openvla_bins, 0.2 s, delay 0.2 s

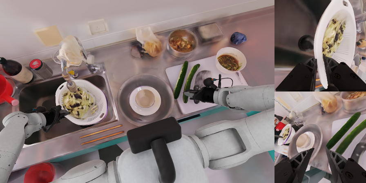R 258 2 851, -60 -10 79, 79 -20 58, 40. L -382 121 895, 38 -6 92, 58 -76 -29, 15. Camera 1140, 0 -39 -92

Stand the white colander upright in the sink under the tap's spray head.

128 128 128 128 128 128 123 120 137 161 127 125 125 0
